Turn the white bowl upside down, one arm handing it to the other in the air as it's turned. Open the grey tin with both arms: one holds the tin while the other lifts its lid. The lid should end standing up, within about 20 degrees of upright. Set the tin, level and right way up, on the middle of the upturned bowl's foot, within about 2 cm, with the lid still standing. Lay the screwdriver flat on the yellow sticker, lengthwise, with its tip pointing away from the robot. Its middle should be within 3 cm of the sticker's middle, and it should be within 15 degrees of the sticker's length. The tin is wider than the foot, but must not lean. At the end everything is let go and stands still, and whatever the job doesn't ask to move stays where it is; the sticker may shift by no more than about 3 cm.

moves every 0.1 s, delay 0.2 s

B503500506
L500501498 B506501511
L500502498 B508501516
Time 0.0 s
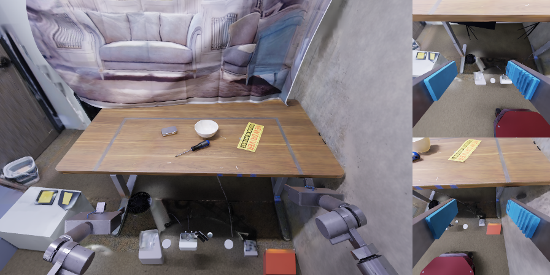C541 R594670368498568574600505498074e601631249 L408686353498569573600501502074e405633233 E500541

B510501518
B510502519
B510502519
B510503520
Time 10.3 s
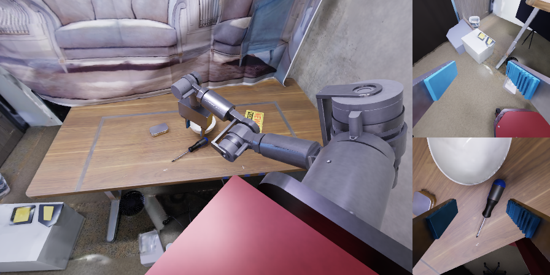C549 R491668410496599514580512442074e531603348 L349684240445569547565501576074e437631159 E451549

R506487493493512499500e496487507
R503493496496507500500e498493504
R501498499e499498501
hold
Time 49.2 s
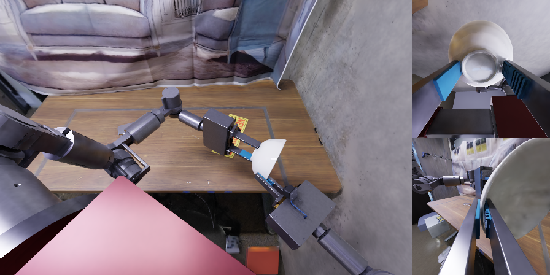C552 R539622315438501578578501562005e579628191 L540621332583500444500400499062e438616324 E534552

L500500500
L500500500
hold
hold
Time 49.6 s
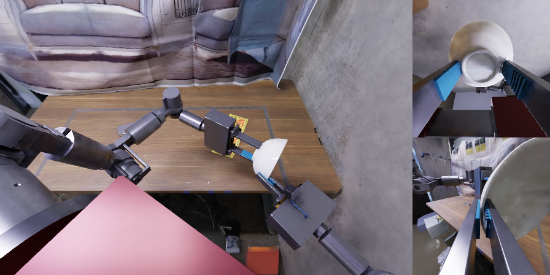C552 R539622315438501579579501562005e579628191 L541621332583501445500400499062e439616324 E534552

L500500500500500500460
L500500500500500500460
L500500499500500500460
L500500500500500500460
L500500500500500500460
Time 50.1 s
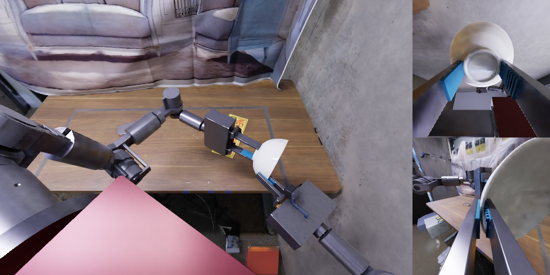C552 R539622315439501579579501561005e579628191 L541622332583501445500400499051e438616324 E534552

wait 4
R500501500500500499537
R500500500500500499537
R500500500500500500518
hold
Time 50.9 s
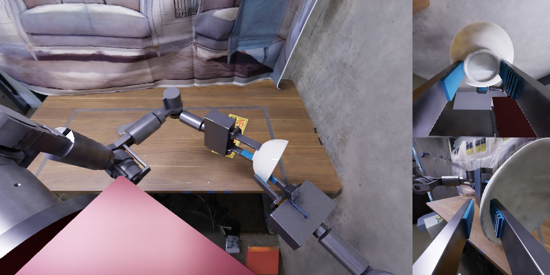C552 R539621315438501579579500562032e579628191 L541622331583501444501400499051e438616324 E534552

hold
hold
R511489486500500500516
R523477471500500500516
R527474466500500500520
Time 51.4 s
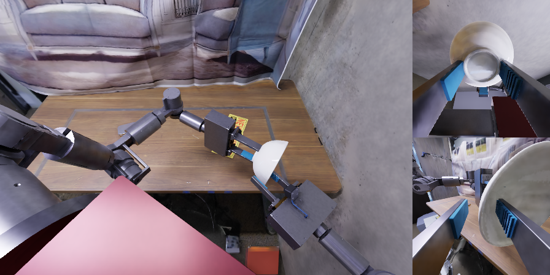C552 R539619314438500578578499562047e580628190 L541622331583501444501400499051e438616324 E534552

R526475466500500500516
R515487481
R504498496
hold
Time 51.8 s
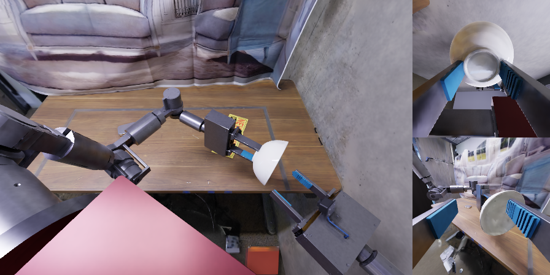C552 R550608302438499579579499562073e586629182 L541622331583501444501400499051e438616324 E534552

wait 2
L499504498502501501490e500499502
L495515493508505505490e498497506
L489528488516509510490e496493512
L481540488523513514490e493490516
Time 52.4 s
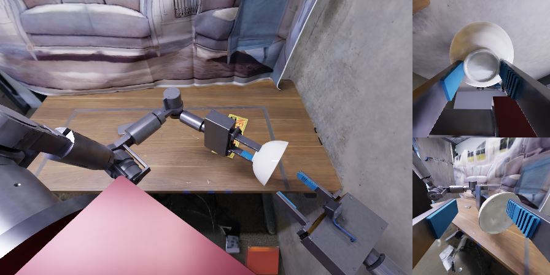C552 R551608301439499579579499561073e587629181 L541623330582504443503400496051e438616325 E534552

L471550494529516517490e491486520
L460555504533517519490e489484522
L451555516535518520490e488482522
L445550530536519521490e488480522
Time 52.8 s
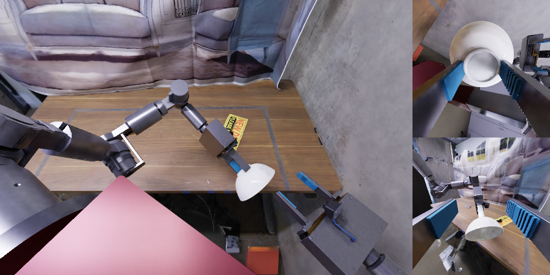C552 R551608301439499579579499561073e587629181 L530642327564544437520411458051e435611332 E534552

L442541542536518521490e488479521
L444529549535517519490e487479519
L448518552532516517490e488480516
L455507549528513515490e490482513
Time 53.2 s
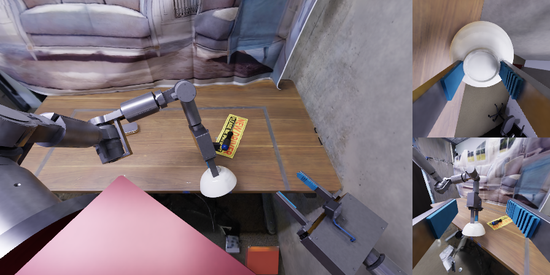C552 R551608301439499579579499561073e587629181 L507661340527588461523454414051e430602341 E534552

L465500542523511512490e491485511
L475497532517508509490e494488508
L486497519509504505490e496493504
L495499507503502502490e498498501
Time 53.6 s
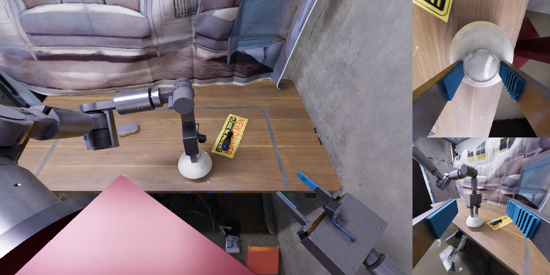C552 R551608301439499579579499561073e587629181 L489664359503600494510494401051e426595346 E534552

hold
hold
hold
hold
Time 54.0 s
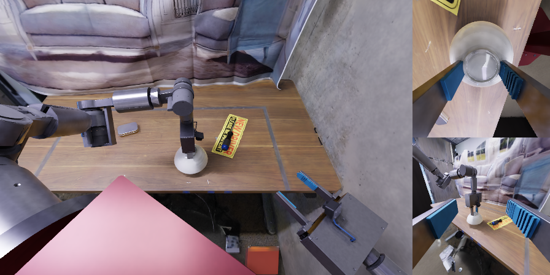C552 R551608301439499579579499561073e587629181 L487663362500600500508500400051e425594347 E534552

L500508500e499504498
L500521500e499509495
L500523499e499509494
L500512499e499505497
L500502500
L500500500
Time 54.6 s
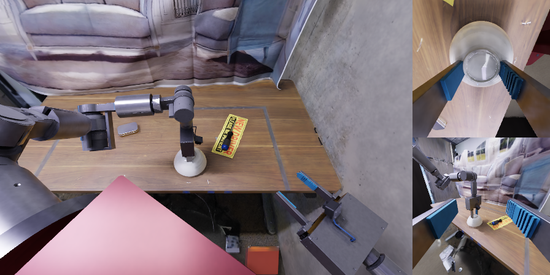C552 R551608301439499579579499561073e587629181 L486670362499600500508500400051e425596346 E534552

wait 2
L500502500
L501503500
L500503500
L500503500
L500503500e500508495
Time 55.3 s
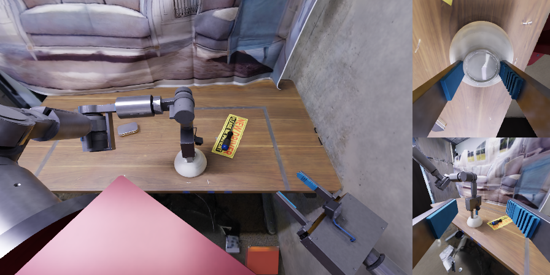C552 R551608301439499579579499561073e587629181 L486671362499600500508500400051e425597345 E534552

L500503500e500509494
L500504500
L500504500
L501503500
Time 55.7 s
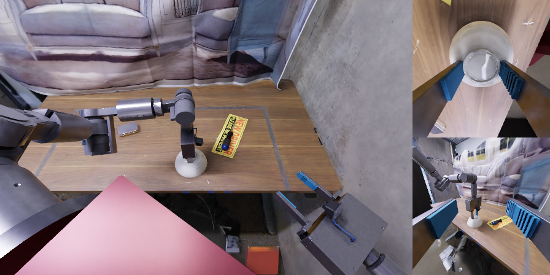C552 R551608301439499579579499561073e587629181 L486672363500600500508500400051e426599344 E534552

L500500500
L500500500
hold
hold
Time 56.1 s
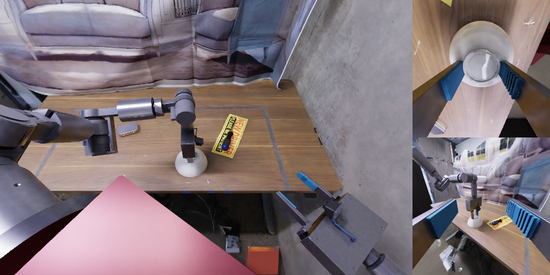C552 R551608301439499579579499561073e587629181 L486672363500600500507500400051e426599344 E534552

L500501500500500500515
L500500500500500500515
L500500500500500500508
hold
hold
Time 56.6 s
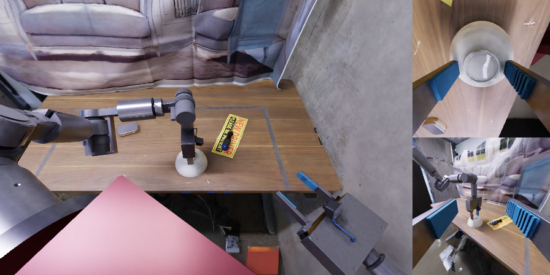C552 R551608301439499579579499561073e587629181 L486672363500600500507500400067e426599344 E534552

hold
L494484503
L489469506
L480469513500498500508
L472472518500497500508
L483485510
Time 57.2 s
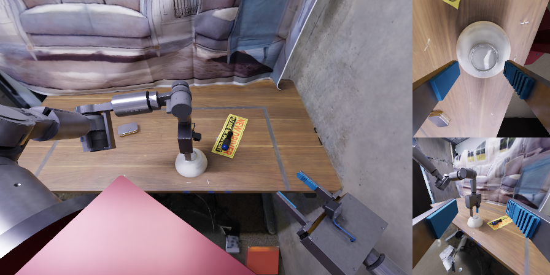C552 R551608301439499579579499561073e587629181 L483665365500600500507500400069e423596345 E534552

L496497502
hold
hold
hold
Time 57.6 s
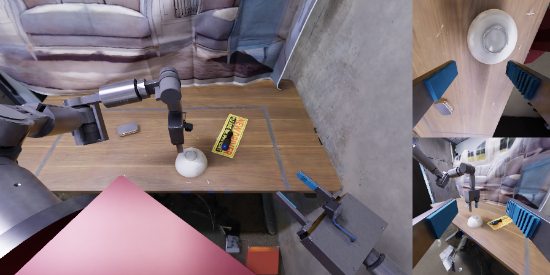C552 R551608301439499579579499561073e587629181 L477659369499600501510501401073e418592347 E534552

L499501503e500500500
L495502511500499500500e499499501
L490504521501498501500e498497501
L484507531501497501500e497496502
L478508538501497500500e496495502
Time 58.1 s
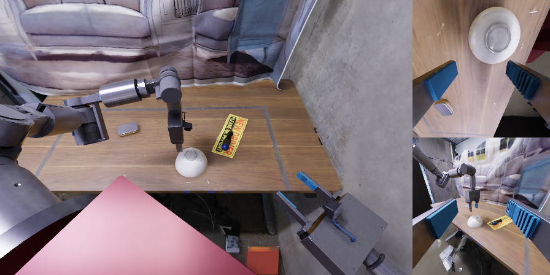C552 R551608301439499579579499561073e587629181 L476660371499600500511500401073e418591347 E534552

L471508543501496501500e495494502
L463508546501495501500e496494502
L457508546501495500500e494493502
L451509544501494500500e494492502
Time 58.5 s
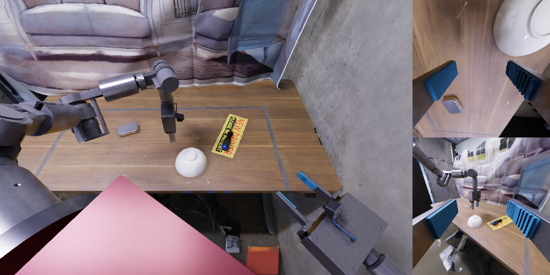C552 R551608301439499579579499561073e587629181 L465664388498600501515501401073e416589348 E534552

L445509539500494500500e494493502
L442509532500495499500e494493502
L442509525500495499500e493493501
L442510517500494499500e494493501
